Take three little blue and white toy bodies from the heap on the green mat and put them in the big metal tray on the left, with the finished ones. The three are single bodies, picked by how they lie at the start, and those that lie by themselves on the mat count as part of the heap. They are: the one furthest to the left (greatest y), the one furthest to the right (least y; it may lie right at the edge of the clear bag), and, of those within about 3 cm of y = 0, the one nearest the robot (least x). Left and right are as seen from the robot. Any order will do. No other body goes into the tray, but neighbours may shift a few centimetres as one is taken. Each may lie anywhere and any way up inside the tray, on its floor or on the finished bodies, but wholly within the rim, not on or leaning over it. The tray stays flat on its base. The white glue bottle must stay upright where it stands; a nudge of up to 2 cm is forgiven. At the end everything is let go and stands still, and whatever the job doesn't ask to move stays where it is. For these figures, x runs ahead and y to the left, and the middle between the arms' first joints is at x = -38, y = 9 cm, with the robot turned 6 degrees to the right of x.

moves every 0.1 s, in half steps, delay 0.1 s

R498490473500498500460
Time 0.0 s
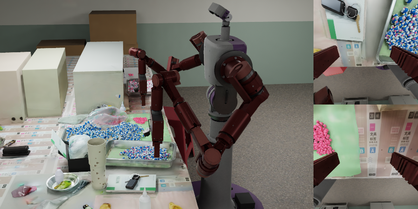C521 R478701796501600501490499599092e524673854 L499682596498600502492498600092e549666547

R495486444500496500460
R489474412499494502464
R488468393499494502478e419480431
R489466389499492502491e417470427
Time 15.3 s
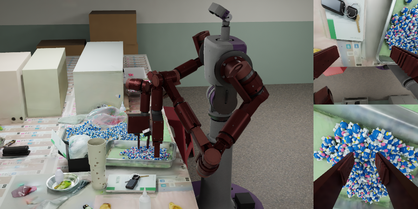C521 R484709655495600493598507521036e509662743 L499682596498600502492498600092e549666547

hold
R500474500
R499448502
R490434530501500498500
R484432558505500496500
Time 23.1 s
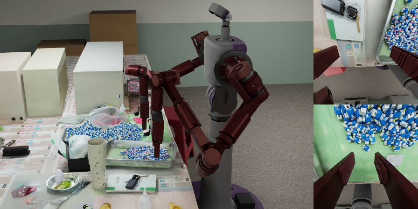C521 R484704703500600500493500600034e500674779 L499682596498600502492498600092e549666547

hold
hold
R497522500500504500500
R496546502500506500500
R499550502
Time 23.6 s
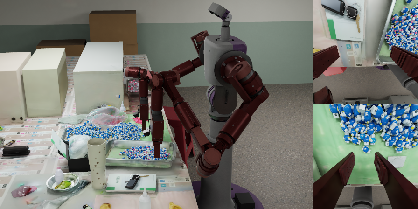C521 R483707703500600500494500600034e501675780 L499682596498600502492498600092e549666547

R500544500
R500534500
R500522500e517518500
R499512502e515514496
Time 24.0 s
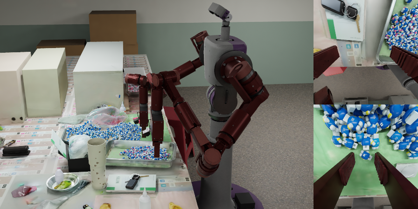C521 R483717704500600501495499600034e504679782 L499682596498600502492498600092e549666547

R498504499
R498502499
hold
hold
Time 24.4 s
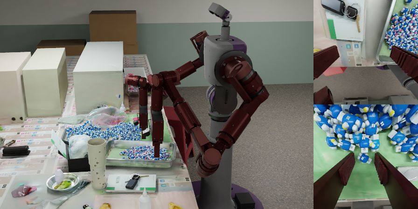C521 R483717704500600500495500600034e505680782 L499682596498600502492498600092e549666547

hold
R500500500500502500495
R500500500500502500495
R500500500500500500491
R500500500500500500491
R500500500500500500491
